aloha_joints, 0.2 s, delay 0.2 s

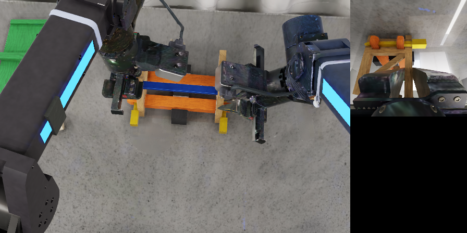R joints 7 143 102 -40 -44 -77, 467 -81 85, 3 69 -73, -100 6 1, 14. L joints -18 153 143 -81 6 78, 475 79 147, -3 -12 -99, 99 -10 -2, 35. Camera 163 2 834, 35 1 -94, 2 -100 0
[-0.314, 2.664, 2.496, -1.409, 0.107, 1.356, 0.41, 0.114, 2.496, 1.778, -0.700, -0.772, -1.350, 0.17]

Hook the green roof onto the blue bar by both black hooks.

[-0.307, 2.665, 2.501, -1.412, 0.072, 1.343, 0.42, 0.114, 2.496, 1.778, -0.700, -0.772, -1.350, 0.00]
